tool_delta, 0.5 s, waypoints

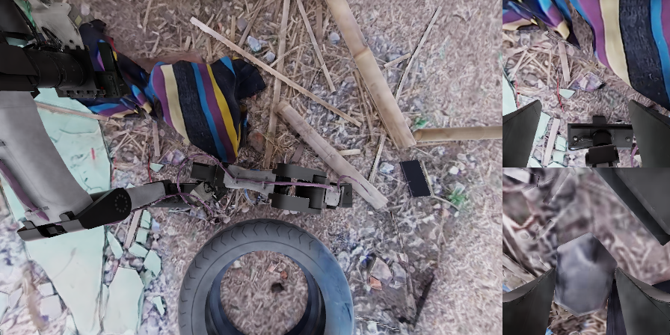R -126 798 -5, -32 91 -26, -70 -4 72, 60. L -347 446 224, -1 87 49, 100 1 1, 87. Camera 854, 1 100 7, 100 -1 0

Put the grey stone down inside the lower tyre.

R513505483495502499483 L500500500500500500500
